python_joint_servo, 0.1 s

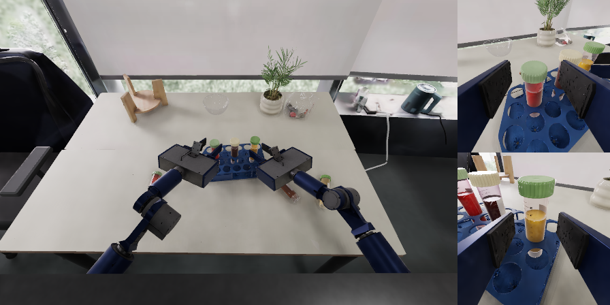R joints -86 79 71 -94 41 26 -31, 628 -104 82, 80 51 -31, 54 -84 1, 47. L joints -84 -103 132 -103 31 36 -18, 613 59 125, 85 -44 -30, -46 -89 1, 53. Torso joints 532. Base. Head 0 50. Camera 119 -1 663, 65 0 -76, 0 -100 -1
right.servo_j([-1.496, 1.379, 1.234, -1.645, 0.708, 0.448, -0.537])
right.gripper.move(0.047)
left.servo_j([-1.474, -1.802, 2.308, -1.790, 0.548, 0.629, -0.308])
left.gripper.move(0.053)
torso.move(0.532)
base.move(0.000, 0.000, 0.000)
head.move(0.000, 0.870)

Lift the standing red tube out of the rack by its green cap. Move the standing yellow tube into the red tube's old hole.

right.servo_j([-1.454, 1.397, 1.213, -1.571, 0.722, 0.419, -0.555])
right.gripper.move(0.042)
left.servo_j([-1.506, -1.821, 2.290, -1.730, 0.545, 0.605, -0.314])
left.gripper.move(0.048)
